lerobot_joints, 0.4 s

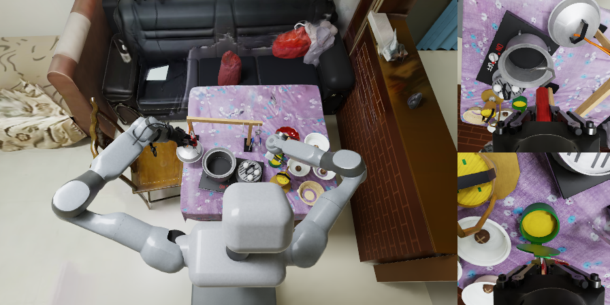R joints 39 50 -98 91 -16 -8 -61, 588 -269 135, 35 -25 -90, 59 81 0, 8. L joints -83 -34 118 -100 105 -25 -45, 510 195 391, 25 -53 -81, 92 38 4, 22. Camera -101 24 1463, 46 0 -89, 0 -100 0
{"right_j1.pos": 38.6, "right_j2.pos": 50.3, "right_j3.pos": -97.6, "right_j4.pos": 90.6, "right_j5.pos": -16.2, "right_j6.pos": -8.3, "right_j7.pos": -60.8, "right_grip.pos": 9, "left_j1.pos": -82.6, "left_j2.pos": -33.8, "left_j3.pos": 117.7, "left_j4.pos": -99.8, "left_j5.pos": 105.1, "left_j6.pos": -25.0, "left_j7.pos": -45.5, "left_grip.pos": 25}

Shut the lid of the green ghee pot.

{"right_j1.pos": 33.2, "right_j2.pos": 53.4, "right_j3.pos": -98.3, "right_j4.pos": 93.1, "right_j5.pos": -17.5, "right_j6.pos": -16.0, "right_j7.pos": -59.2, "right_grip.pos": 8, "left_j1.pos": -82.6, "left_j2.pos": -33.8, "left_j3.pos": 117.7, "left_j4.pos": -99.8, "left_j5.pos": 105.1, "left_j6.pos": -25.0, "left_j7.pos": -45.5, "left_grip.pos": 0}
